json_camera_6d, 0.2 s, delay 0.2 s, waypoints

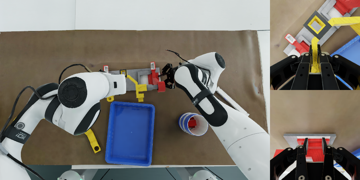R 147 -61 843, -52 15 84, 9 99 -12, 36. L -89 -41 665, 15 -14 98, 73 68 -2, 11. Camera 858, 0 -12 -99
{"right": {"position": [0.147, -0.061, 0.843], "rotation": [0.851, -0.013, 0.525, 0.087, 0.989, -0.118], "gripper": 0.036}, "left": {"position": [-0.089, -0.041, 0.665], "rotation": [0.667, -0.716, -0.205, 0.729, 0.684, -0.020], "gripper": 0.011}}

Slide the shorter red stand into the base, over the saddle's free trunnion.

{"right": {"position": [0.123, -0.061, 0.846], "rotation": [0.857, 0.000, 0.516, 0.071, 0.990, -0.118], "gripper": 0.036}, "left": {"position": [-0.089, -0.040, 0.666], "rotation": [0.667, -0.717, -0.203, 0.729, 0.684, -0.022], "gripper": 0.000}}
